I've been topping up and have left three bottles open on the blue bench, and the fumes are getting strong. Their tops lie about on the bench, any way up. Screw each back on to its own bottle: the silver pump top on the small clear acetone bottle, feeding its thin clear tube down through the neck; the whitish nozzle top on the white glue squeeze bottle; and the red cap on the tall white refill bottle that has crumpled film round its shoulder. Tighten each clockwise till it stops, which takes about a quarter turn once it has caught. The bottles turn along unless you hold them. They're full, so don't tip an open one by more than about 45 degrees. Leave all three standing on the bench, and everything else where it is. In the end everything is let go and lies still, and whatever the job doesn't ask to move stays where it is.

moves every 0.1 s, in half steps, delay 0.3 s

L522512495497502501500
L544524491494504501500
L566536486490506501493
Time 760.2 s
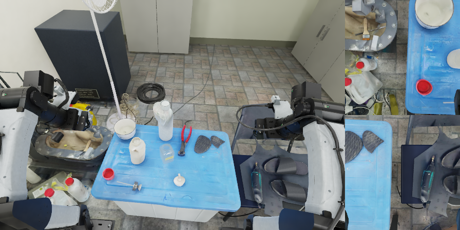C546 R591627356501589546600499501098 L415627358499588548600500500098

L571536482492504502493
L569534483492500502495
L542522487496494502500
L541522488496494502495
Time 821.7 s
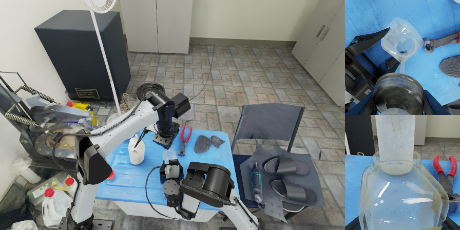C546 R502688361489508599599498512057 L501656359508599508541489590040

L512546510494500506490
L508540505495500504490
L505536503496500502490
L502536501495500504490
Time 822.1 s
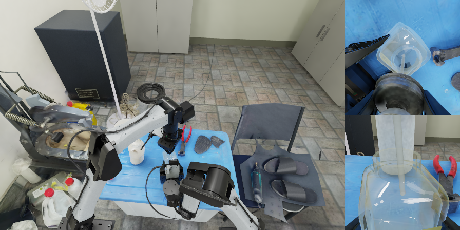C546 R502688361489508599599498512057 L503668360501600502542498591040

L500544500496500507490
L500540500497500505490
L497534498
L498524499
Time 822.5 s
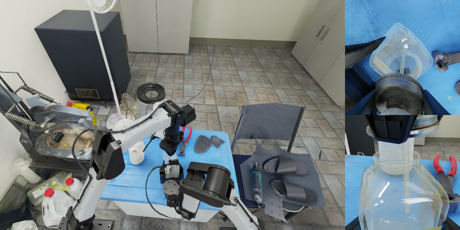C546 R502688361489508599599498512057 L504673361500600500542500591040

L500520500499500502490
L499518494
L499520494496502502490
L499522494
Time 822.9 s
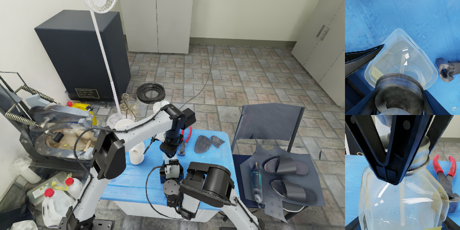C546 R503688361489508599599498511057 L504678362498600500542501591040

L497526493495500504490
L495530492494500506490
L497530493494500506490
L497530493494500506490
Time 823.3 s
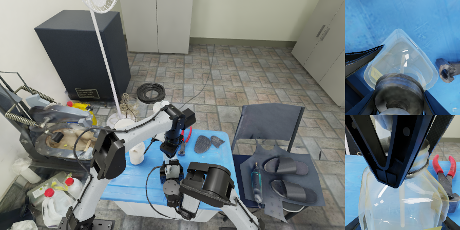C546 R503688361489508599599497511057 L504678362498600500542501591040

L497530493494502506490
L497530493494502506490
L497530493494500506490
L497528493494500506490
L497530493494500506490
L497528493494502506490
L497528493494502506490
L497528493494500506490
L497528493494500506490
L495528492494500506490
L495528492494500506490
L495530492494500506490
L495530492493500507490
L495530492491528506490
L494530494491556506490
L495530492491580506490
L495530492491594506490
L497530493492572505490
L496528495492548505490
L498528496494526506490
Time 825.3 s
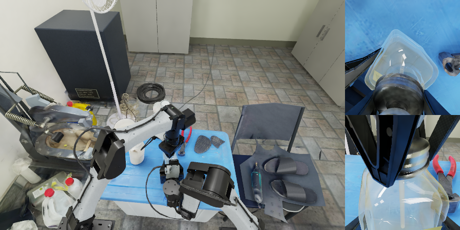C546 R503688361489508599599497511057 L504679361498600500561502579040

L499528494494514506490
L499528494494510506490
L498528496494506506490
L498528496494504506490
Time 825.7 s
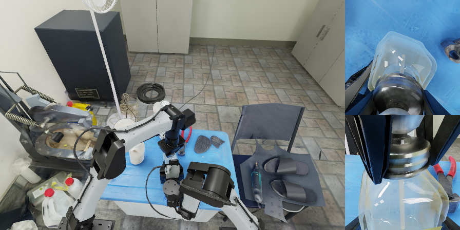C546 R503688361489508599599497511057 L503679361497600499577503563040

L498528496494504506490
L499528494494502506490
L498528496494502506490
L498528496494502506490
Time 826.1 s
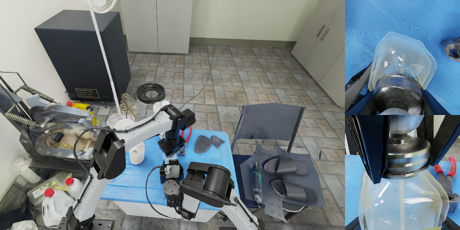C546 R503688361489508599599497511057 L503679361497600499579503562040

L498528496494502506490
L499528494494502506490
L497528493494502506490
L495528492494502506490
L495528492492530505490
L495528492492558505490
L495528492493580503490
L497526493492592502490
L497524493493570503490
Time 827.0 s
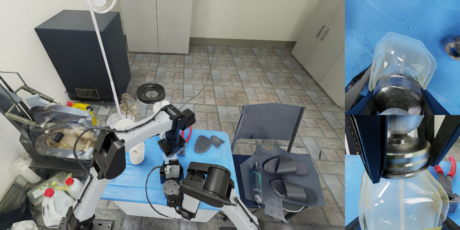C546 R503688361489508599599497511057 L503679361497600499583503556040

L499522494493544503490
L500518493494522501490
L499518494494512501490
L502516494494506501490
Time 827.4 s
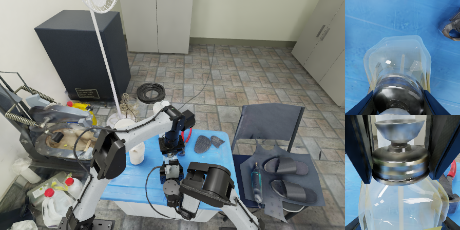C546 R502688361489508599599497512057 L503680360496600499597504523040

L502516494494504501490
L502516494494504501490
L502516494
L502516494
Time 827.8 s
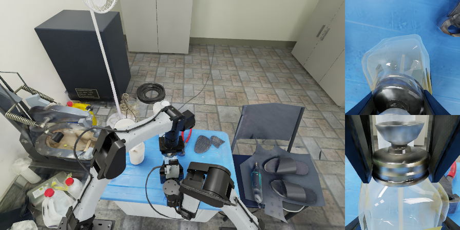C546 R502688361489508599599496512057 L503680360496600499598504517040

L502516494
L502516494
L502516494
L502516494
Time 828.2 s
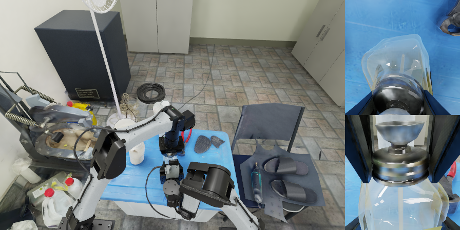C546 R502688361489508599599496512057 L503680360496600499599504516040

L501512496498500499490
L501506498501500496490
L501506498501530496490
L501506498499562497490
L502506497498588499490
L504506498497602498490
L504506498497608498490
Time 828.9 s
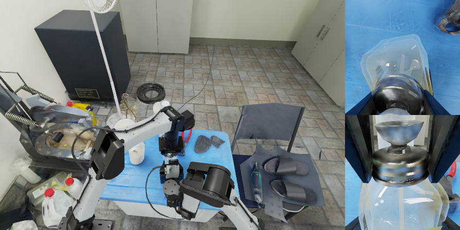C546 R502688361489508599599497512057 L503680360497600500600503509040

L504506498497612498490
L504506498497582498490
L501506498495554497490
L501506498496562499490
